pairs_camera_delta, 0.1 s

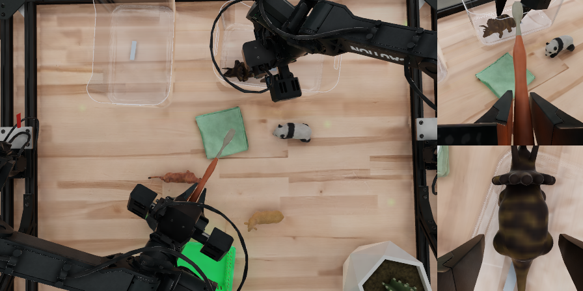R 94 -175 835, -33 11 94, -23 -97 3, 59. L -38 85 696, 40 -65 64, 87 50 -3, 13. Camera 870, -1 -4 -100

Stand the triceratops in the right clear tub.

R: position x=+1 y=+0 z=-19 rotation rx=+0.1 ry=-0.1 rz=+0.0 grip=+1 | L: position x=+0 y=+0 z=+0 grip=-13
